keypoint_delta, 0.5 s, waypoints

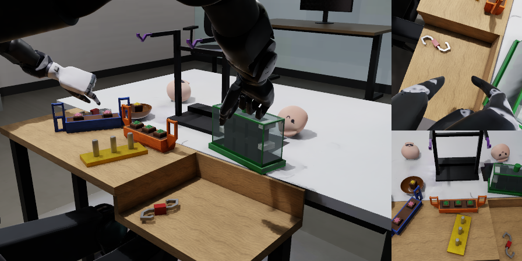R 60 267 805, -45 87 21, 42 0 91, 35, tips -4 92 169, -5 145 186, -15 93 120, -33 96 122, -55 97 119. L -343 372 1290, 30 80 51, 86 0 -51, 34, tips -1 109 159, -1 165 168, 8 104 106, 27 105 107, 46 109 110. Camera 418, 0 34 94, 100 1 0

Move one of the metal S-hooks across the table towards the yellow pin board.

R500500500502500504498500496t500501500i500500500 L502532501504501496496501501t500500500i500501500
